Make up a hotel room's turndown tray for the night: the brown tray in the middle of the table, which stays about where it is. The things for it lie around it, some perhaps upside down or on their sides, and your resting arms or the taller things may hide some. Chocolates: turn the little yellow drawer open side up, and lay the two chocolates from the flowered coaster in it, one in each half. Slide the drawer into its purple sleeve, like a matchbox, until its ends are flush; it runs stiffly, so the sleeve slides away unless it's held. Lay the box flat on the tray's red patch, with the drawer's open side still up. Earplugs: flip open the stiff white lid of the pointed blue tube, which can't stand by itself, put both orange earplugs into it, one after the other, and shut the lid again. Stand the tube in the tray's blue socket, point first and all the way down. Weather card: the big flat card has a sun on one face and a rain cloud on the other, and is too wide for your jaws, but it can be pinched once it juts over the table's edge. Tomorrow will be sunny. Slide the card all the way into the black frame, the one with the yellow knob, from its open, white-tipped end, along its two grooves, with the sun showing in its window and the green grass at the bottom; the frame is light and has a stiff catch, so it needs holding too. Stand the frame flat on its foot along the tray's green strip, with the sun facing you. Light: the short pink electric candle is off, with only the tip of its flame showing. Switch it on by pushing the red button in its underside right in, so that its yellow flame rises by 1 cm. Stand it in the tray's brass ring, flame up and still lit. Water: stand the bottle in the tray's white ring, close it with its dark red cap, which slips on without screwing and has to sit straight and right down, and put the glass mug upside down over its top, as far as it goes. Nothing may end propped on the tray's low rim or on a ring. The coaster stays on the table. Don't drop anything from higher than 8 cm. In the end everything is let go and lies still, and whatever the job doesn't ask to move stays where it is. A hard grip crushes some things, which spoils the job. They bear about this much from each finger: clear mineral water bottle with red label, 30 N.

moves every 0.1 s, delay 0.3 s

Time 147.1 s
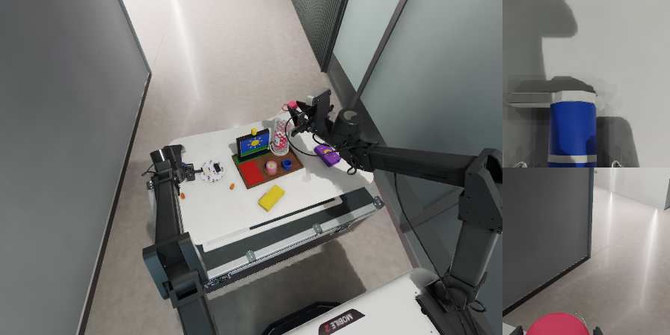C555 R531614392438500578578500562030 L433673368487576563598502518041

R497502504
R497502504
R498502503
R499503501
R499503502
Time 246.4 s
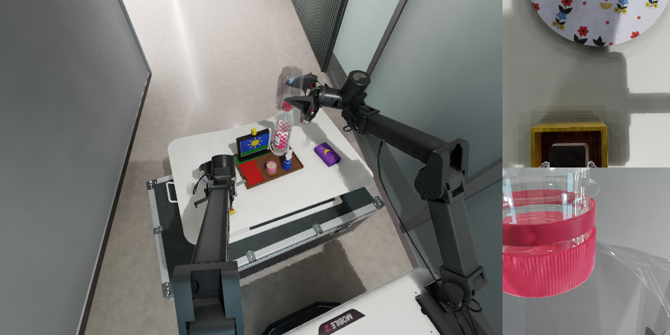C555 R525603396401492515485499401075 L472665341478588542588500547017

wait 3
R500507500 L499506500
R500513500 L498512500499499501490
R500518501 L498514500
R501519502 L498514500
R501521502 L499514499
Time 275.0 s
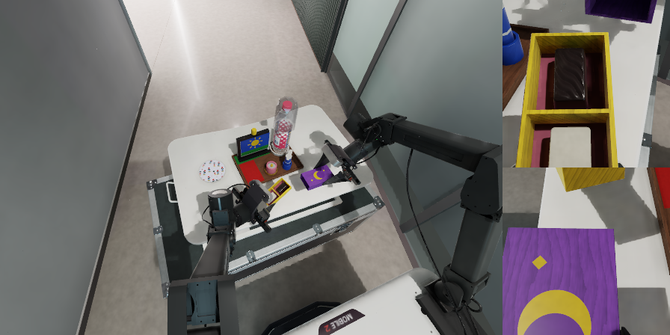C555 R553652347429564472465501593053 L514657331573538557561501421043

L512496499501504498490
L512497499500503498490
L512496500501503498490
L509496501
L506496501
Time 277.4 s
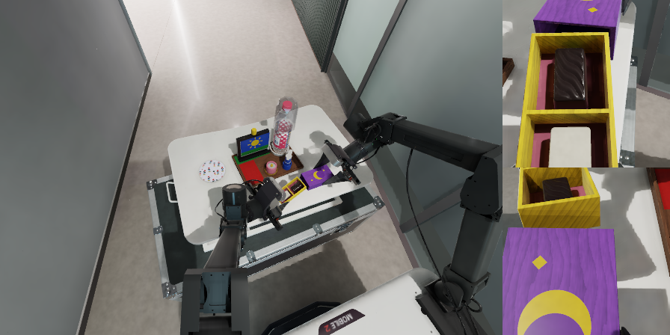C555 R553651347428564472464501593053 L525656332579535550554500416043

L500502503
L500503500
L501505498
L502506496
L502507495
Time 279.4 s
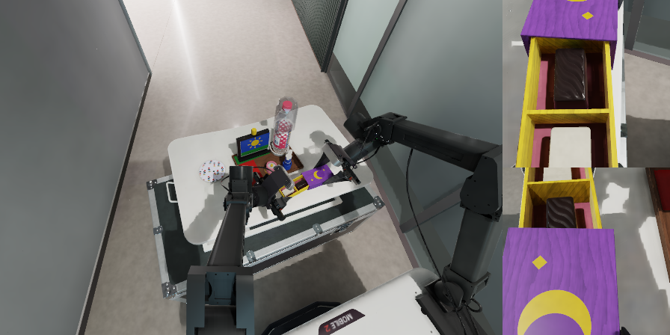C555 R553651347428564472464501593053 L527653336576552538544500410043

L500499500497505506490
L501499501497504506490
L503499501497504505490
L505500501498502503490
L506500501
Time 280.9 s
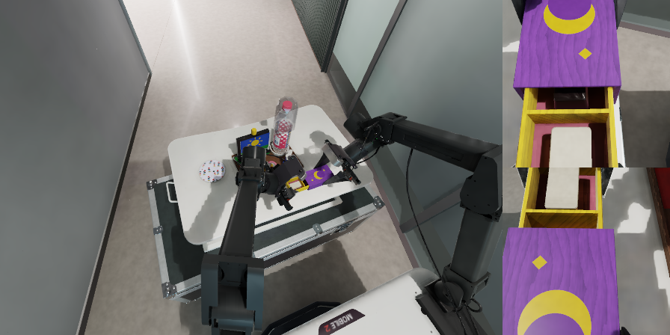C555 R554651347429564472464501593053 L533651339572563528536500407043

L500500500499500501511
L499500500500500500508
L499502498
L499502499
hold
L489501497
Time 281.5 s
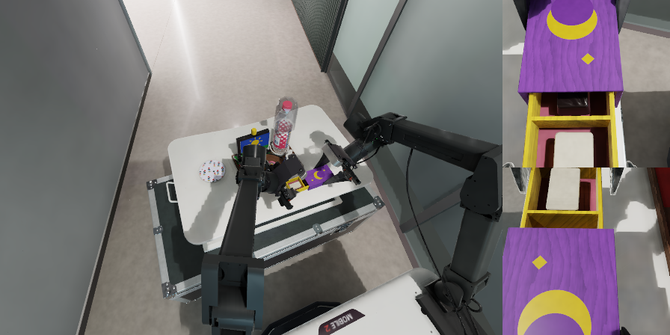C555 R554652347429564472464501593053 L533651339572563528536500407053

L479501494
L474500491500500501500
L475498491
L487498493
L498498495
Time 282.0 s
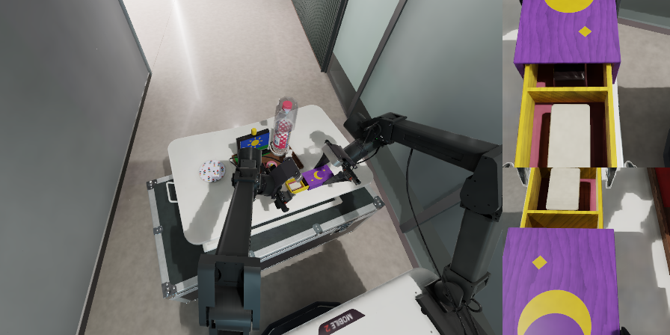C555 R554652347429564472464501593053 L528652338572564527536499407053

L502497501500501499468
L500496505501501499468
L503498507501501499481
L506501506
L509501505
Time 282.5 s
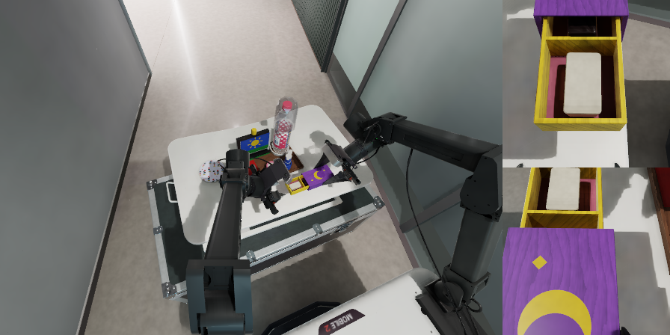C555 R554652347429564472464501593053 L522651337571564528537500407033

L512500504
L512501503
L511501504
L510501505
L511501506
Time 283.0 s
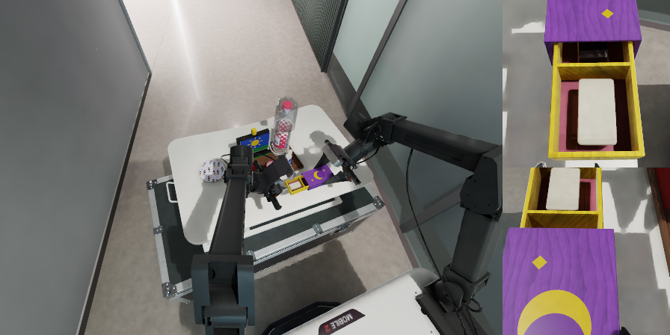C555 R554651347429564472464501593053 L526651340572564528536500407022

L510501506
R498499498 L513500505
R497499497 L515499505
R496498496 L518497504
R496497496 L521496504501503498500
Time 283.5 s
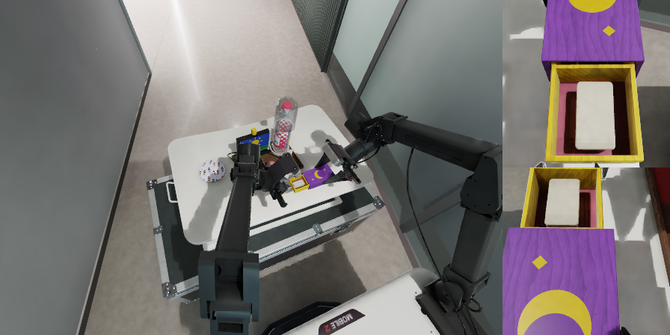C555 R554652348429565473465501594053 L529652342571565528537500407022

R495496496499499503490 L524495504502503497500
R494495495499499504490 L527493504502504496500
R492494494499498504490 L529491505503504495500
R491493493498498505490 L530489504504505494500
R489492491498497505490 L531488503504505494500
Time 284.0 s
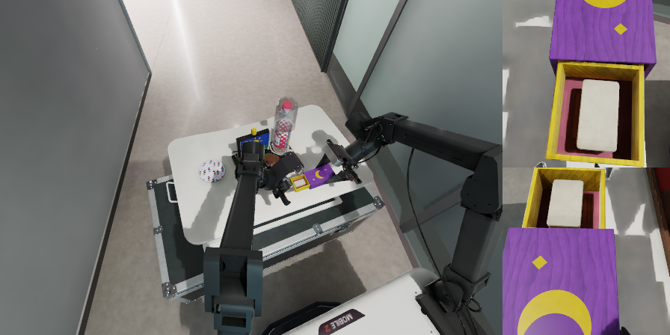C555 R556653349430567475467501594053 L530654344568568528539499408022

R488491490498497506490 L532486503505506493500
R487490489497496507490 L534485503505506493500
R487490489497496507490 L531485502505506493500
R499496500 L512495500501503497500
R503500505 L495496498
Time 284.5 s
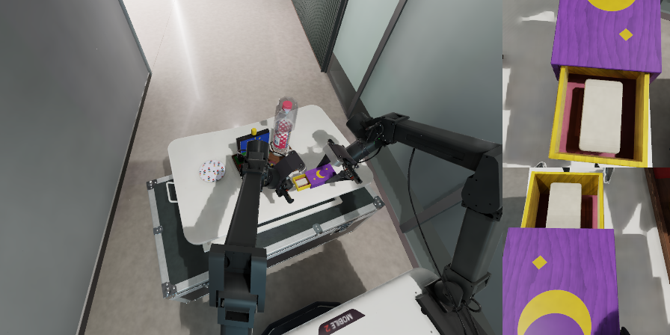C555 R555653348430567475466501594053 L535654345568568528539499408021

R503501504 L487493496
R503502504 L489494495499500499500
R503502503 L490491495
R502503502 L490490495
R502503501 L492491494
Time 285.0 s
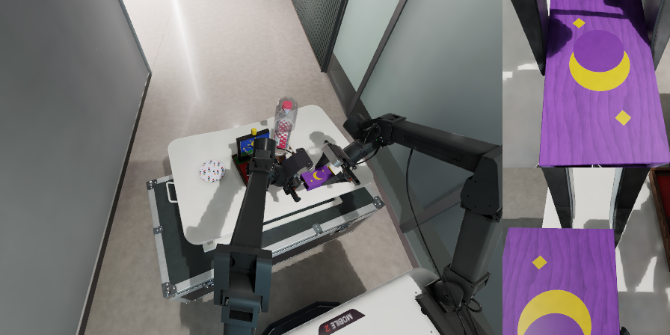C555 R553651346427562471464501593053 L538651345571565527536499407021

R501502500 L495493496
L496494496
L495494496
L495492496
L494492496
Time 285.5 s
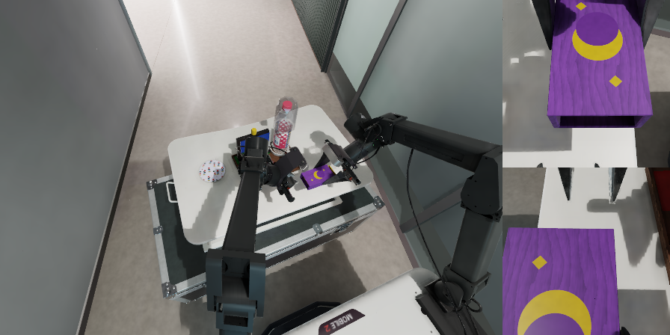C555 R553651347428563472464501593053 L534648344571564527536499407021

L494493496
L496494497
L499496497
L500497498
L500496499
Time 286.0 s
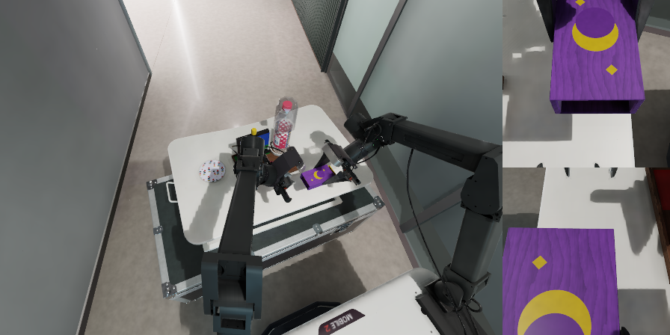C555 R554651347428564472465501593053 L531647343572564527536499407021

L501496499
L501496499
L500497499
L500498499
hold
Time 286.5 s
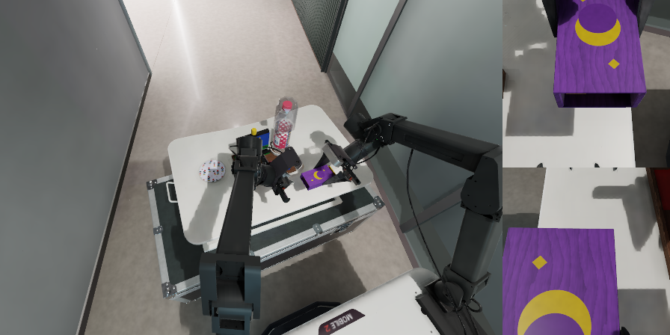C555 R553651347428564472464501593053 L530646343572564527536499407021

hold
hold
L508499499501500498540
L516498499503500495540
L521497500504500493532
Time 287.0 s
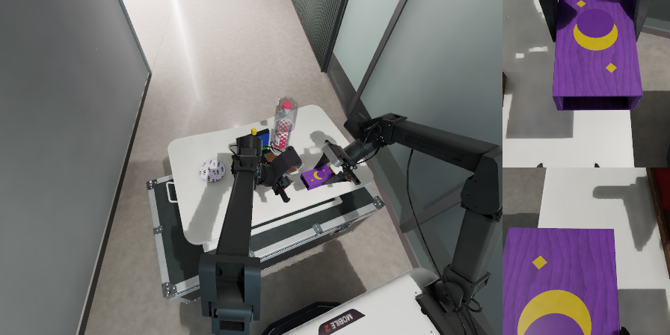C555 R553651347428564472464501593053 L530646342572564527536499407021

L522495501504500493513
L521498504503500494500
L521501505503500495500
L514502504501500497500
L511506505
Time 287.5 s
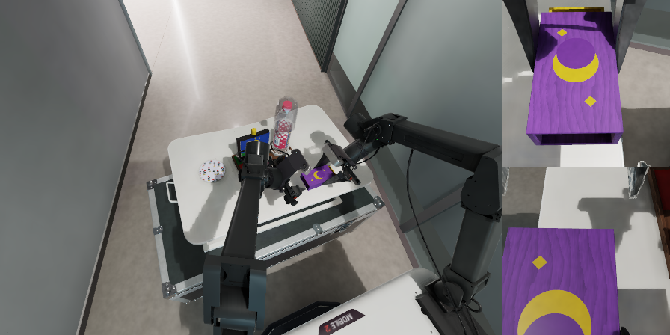C555 R553651347428564472464501593053 L537646341577557529536500407066

L510509506
L511510506
L509508505
L506506506
L505507507
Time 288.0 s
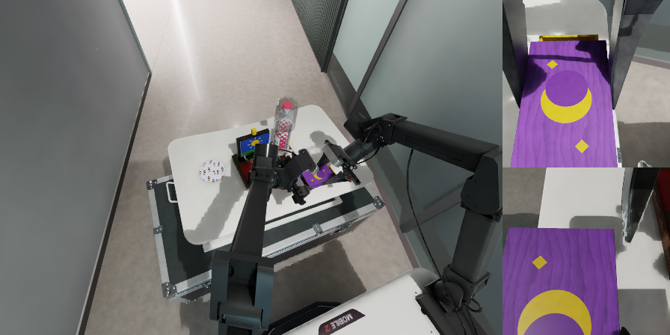C555 R553651347428564472464501593053 L544647342579554529535500406067

L506508507
L506509506
L505507506
L503506505
L501504505
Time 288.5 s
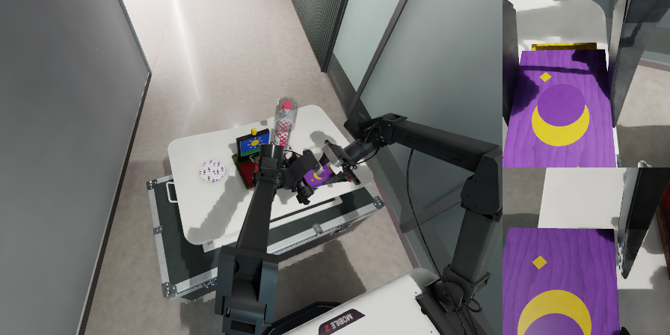C555 R553651347428564472464501593053 L547649343579554529534499406067

L500504504
L500504504
L500504504
L500505504
L500503502
hold
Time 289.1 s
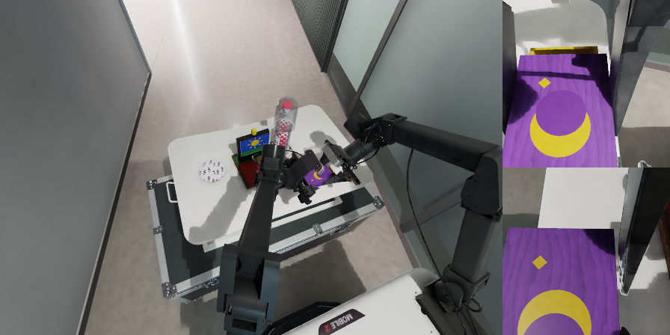C555 R553651347428564472464501593053 L548649344579554529535500406067

hold
hold
L500501500501500500460
L500501500500500500460
L500500500500500500460
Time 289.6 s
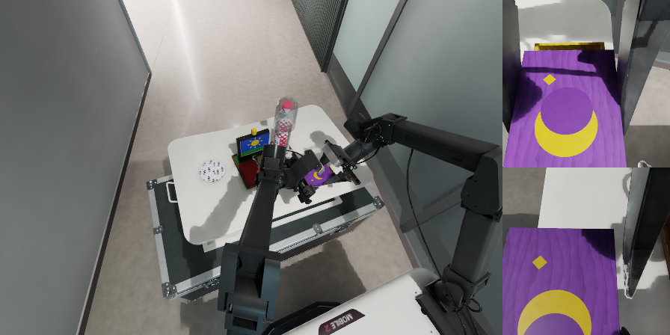C555 R553651347428564472464501593053 L548650345578554530535500407067

L500500499500500500460
L500500499500500500460
R500500500500500500514
R500500500500500500513
R500499500500500500511
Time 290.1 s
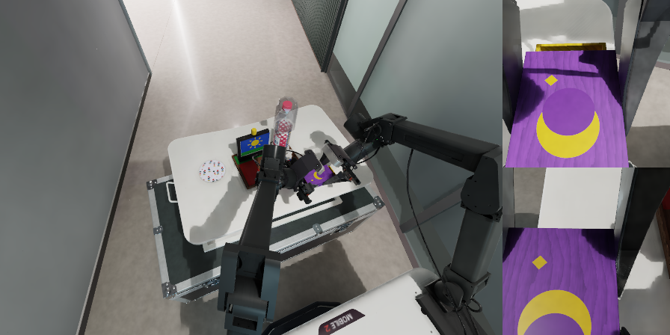C555 R554651347428564472464501593053 L548650345578554530536501407053

hold
hold
hold
hold
R509500503
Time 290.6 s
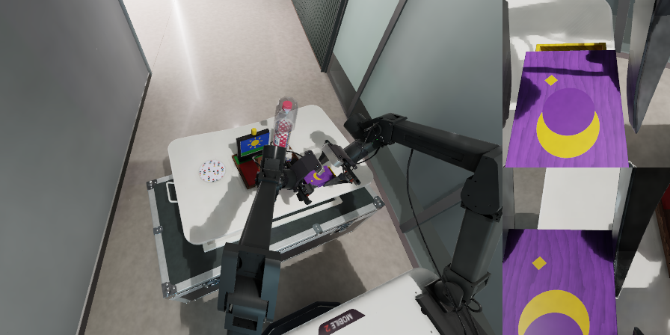C555 R554651347428564472464501593065 L548651345578555530536500407053

R517501507
R523502509
R523503508
R522504507
R521504506
R514503503
R511503503
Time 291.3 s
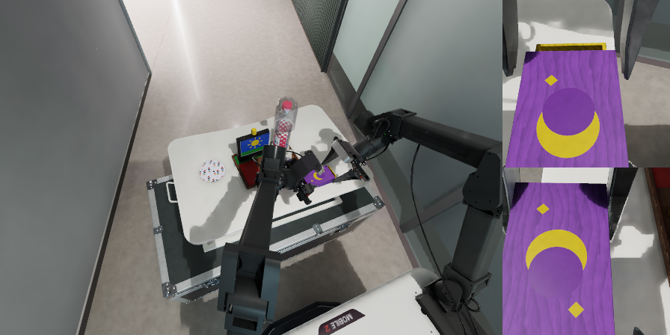C555 R562651350428564473465500594065 L548651345578555530536501407053

R511503503
R512503503498500500500
R510503503
R505503501
R501503499
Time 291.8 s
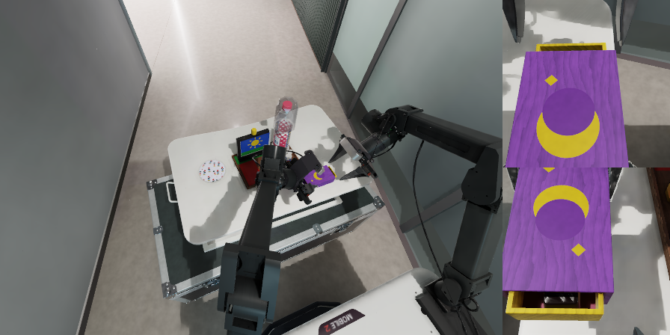C555 R569651353428564473464499593065 L548650345578554530536501407053

R501503496498500500460
R502503493498500500460
R502503493499500500471
R500500495500500500489
R498500494
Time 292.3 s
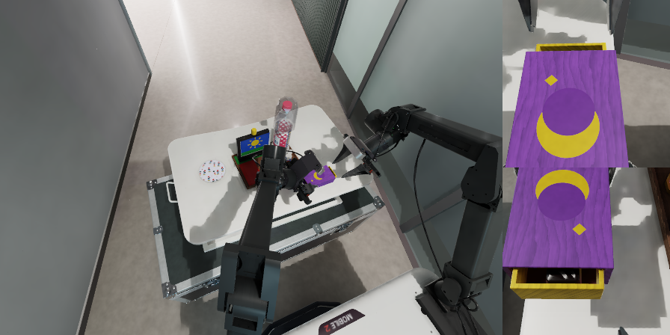C555 R571652353428564472465501594042 L548650345578554530536501407053

R497501493
R498501496
hold
hold
hold
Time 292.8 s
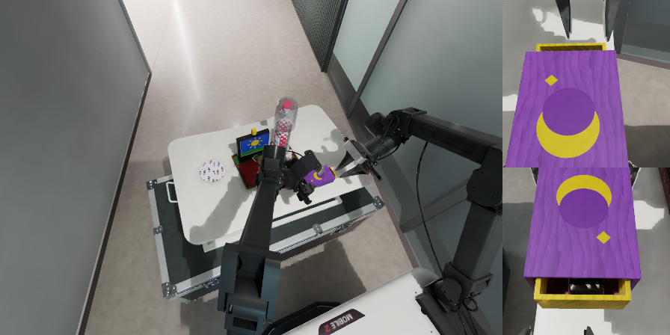C555 R570652350428564472464501593022 L548650345578554530536501407053

hold
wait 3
R498500499500498500500
R495500499500496500500
R493501498500495500500
R493503496500495500500
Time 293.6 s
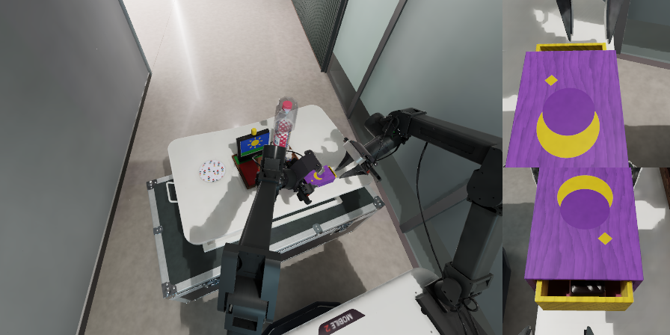C555 R570652350428564472464501593022 L548650345578554530536501407053

R495503497500497500500
R496503498
R495502498
R495502497
R495502497
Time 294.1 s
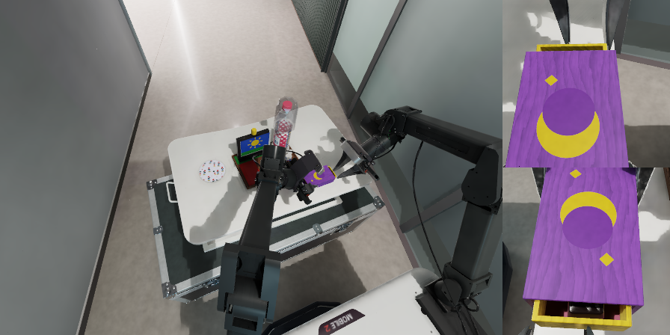C555 R568651349429564469460500592022 L548650345578554530536501407053

R495502497
R494502497
R494501497
R497500499
R498500499
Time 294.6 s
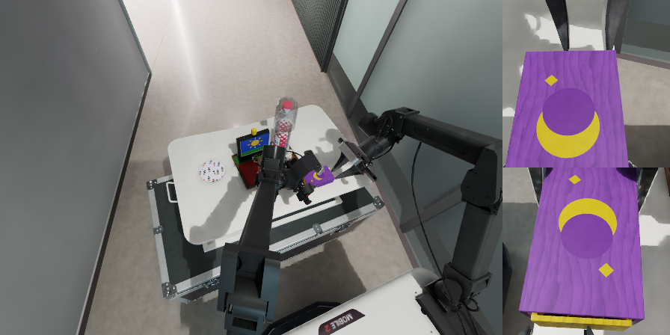C555 R566652348430564469459500591022 L548650345578554530536500407053

R498500498
R498500499
R502500500
R505500502
R508500503
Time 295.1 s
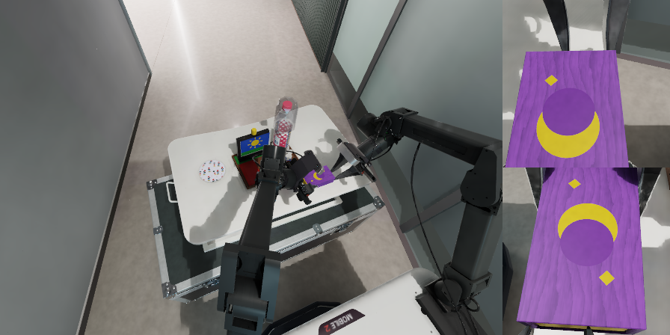C555 R565652348430564469460500591022 L548650345578554530536500407053

R507501503
R507503503
R508503503
R509503503
R508502503
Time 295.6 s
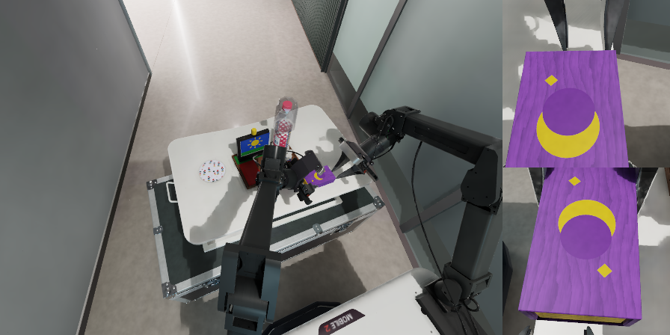C555 R567651349430564469459500591022 L548650345579554530535501406053

R505502502
R503503501
R502503500
R502503500
R502502500
